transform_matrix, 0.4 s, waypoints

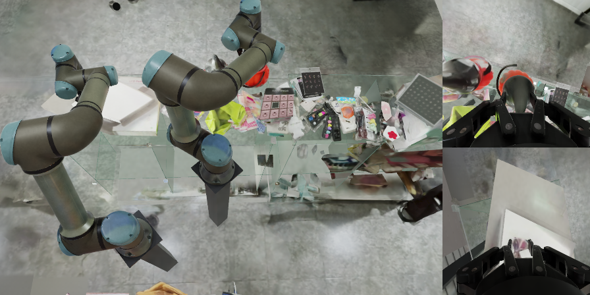R -611 0 80, 0 0 -100, -59 81 0, 41. L -235 640 189, 4 13 -99, 40 91 14, 60. Camera 395 -108 1390, -30 27 -91, 66 75 0
right matrix: -0.808 -0.589 -0.001 -0.611 -0.589 0.808 0.004 0.000 -0.002 0.004 -1.000 0.080; gripper: 0.041
left matrix: -0.916 0.400 0.044 -0.235 0.402 0.906 0.131 0.640 0.013 0.138 -0.990 0.189; gripper: 0.060

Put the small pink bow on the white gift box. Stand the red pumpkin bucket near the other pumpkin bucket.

right matrix: -0.803 -0.596 0.004 -0.609 -0.596 0.803 -0.004 -0.001 -0.001 -0.006 -1.000 0.072; gripper: 0.059
left matrix: -0.916 0.399 0.045 -0.235 0.401 0.907 0.126 0.639 0.010 0.133 -0.991 0.161; gripper: 0.021
